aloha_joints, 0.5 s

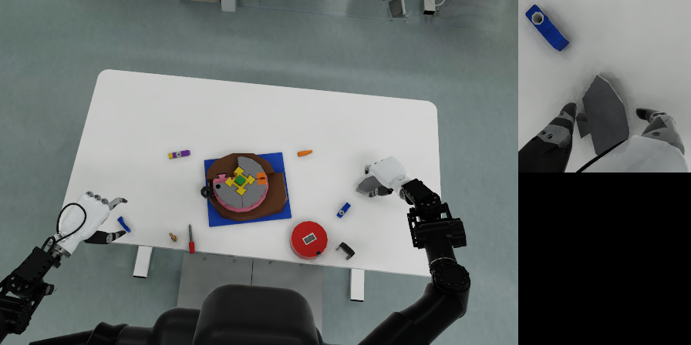R joints 63 -42 -3 46 -97 -2 25, 499 -346 23, -5 20 -98, 97 24 0, 62, tips 20 115 191, 22 191 203, -4 127 155, -24 136 149, -45 144 144. L joints -85 106 38 -115 96 30 -18, 296 329 180, 26 -64 -72, 94 -1 35, 68, tips 1 91 201, 0 189 213, 23 124 157, 41 135 149, 59 146 140. Camera 66 -23 1223, 34 1 -94, 9 -100 2
[-1.482, 1.859, 0.657, -2.015, 1.680, 0.532, -0.319, 0.70, 0.001, 0.091, 0.201, 0.000, 0.189, 0.213, 0.023, 0.124, 0.157, 0.041, 0.135, 0.149, 0.059, 0.146, 0.140, 1.101, -0.736, -0.054, 0.803, -1.690, -0.035, 0.433, 0.65, 0.020, 0.115, 0.191, 0.022, 0.191, 0.203, -0.004, 0.127, 0.155, -0.024, 0.136, 0.149, -0.045, 0.144, 0.144]

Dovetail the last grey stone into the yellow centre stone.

[-1.482, 1.859, 0.657, -2.015, 1.680, 0.532, -0.319, 0.73, 0.001, 0.092, 0.201, 0.001, 0.188, 0.213, 0.023, 0.124, 0.157, 0.041, 0.135, 0.149, 0.059, 0.146, 0.140, 1.091, -0.721, -0.055, 0.787, -1.690, -0.044, 0.433, 0.62, 0.020, 0.115, 0.191, 0.022, 0.191, 0.203, -0.004, 0.127, 0.155, -0.024, 0.136, 0.149, -0.045, 0.144, 0.144]
